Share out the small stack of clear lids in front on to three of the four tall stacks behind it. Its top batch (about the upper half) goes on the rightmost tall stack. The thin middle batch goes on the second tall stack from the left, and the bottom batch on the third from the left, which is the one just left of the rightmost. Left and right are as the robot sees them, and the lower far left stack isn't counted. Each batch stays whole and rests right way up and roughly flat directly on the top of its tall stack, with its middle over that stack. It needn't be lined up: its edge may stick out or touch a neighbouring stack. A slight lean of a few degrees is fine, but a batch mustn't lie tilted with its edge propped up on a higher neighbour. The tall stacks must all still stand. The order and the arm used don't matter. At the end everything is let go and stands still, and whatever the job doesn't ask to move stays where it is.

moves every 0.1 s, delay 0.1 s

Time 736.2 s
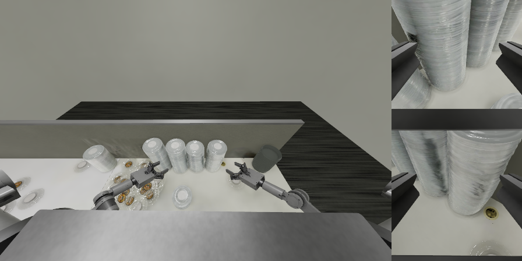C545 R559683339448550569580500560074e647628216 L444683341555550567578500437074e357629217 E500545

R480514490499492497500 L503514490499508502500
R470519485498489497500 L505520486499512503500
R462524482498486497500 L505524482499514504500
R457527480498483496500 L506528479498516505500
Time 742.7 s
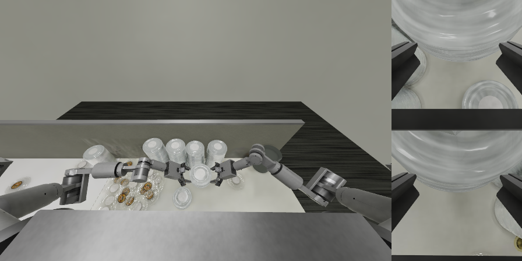C545 R527691328450585512512493599074e635635282 L493693329562577511508508401074e364624302 E500545

R536469536 L541466536
R536471539 L541469539
R535475543 L540473543
R534479547 L539475547
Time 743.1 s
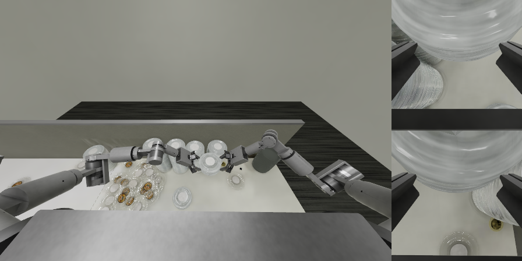C545 R544678344449585512512493599074e645628290 L509680345562577511508508401074e381617317 E500545

R530485549 L535481548
R525489549 L531486547
R518494543 L524492542
R514499539 L518496538
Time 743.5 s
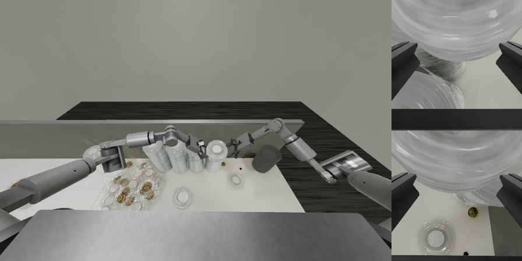C545 R557672364449585512512493599074e648621299 L522675366563577511508509401074e397607326 E500545

R508504531 L513501530
R504507524 L510504523
R502511515 L506510514
R500514509 L505513508
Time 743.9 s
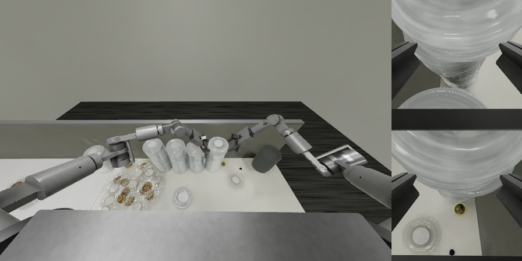C545 R561675376449585513512493599074e646618304 L527676378563577511508508401074e407602329 E500545

R499516503 L503516503
R499517500 L502516500
R499514500 L502513499
R499510499 L502509499
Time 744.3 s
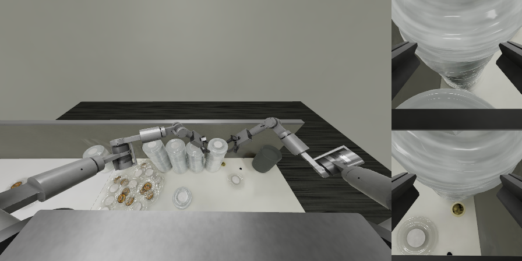C545 R562681378449585513512493599074e645619304 L527683379563577511508508401074e410604327 E500545

R498506500 L501505500
R499503500e496504497 L501503500
R498501499
R498500499
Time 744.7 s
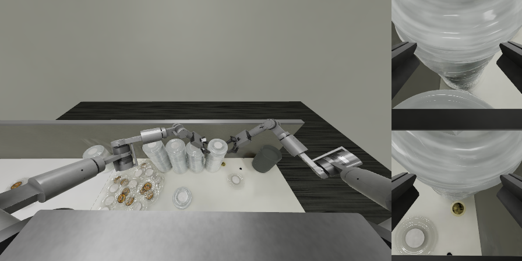C545 R562684378449585513512493599074e644620303 L527685380563577511508508401075e411604326 E500545

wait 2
R498500500
R498500499
R498500499
hold
R499499500 L500499500
R501499500 L499500500
R503500499 L497500499
